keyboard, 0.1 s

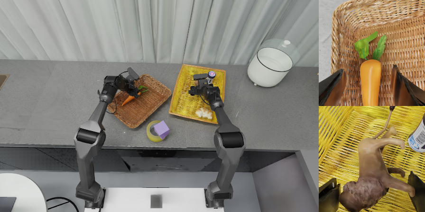R 244 799 625, -3 71 70, 99 -6 10, 73. L -128 761 600, 33 79 51, 62 23 -75, 53. Camera 874, 1 84 53, 100 -1 0

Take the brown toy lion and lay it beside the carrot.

R> a5 r9 s5 q4 l2 x41 L> d7 r14 s13 i2 e4 z9
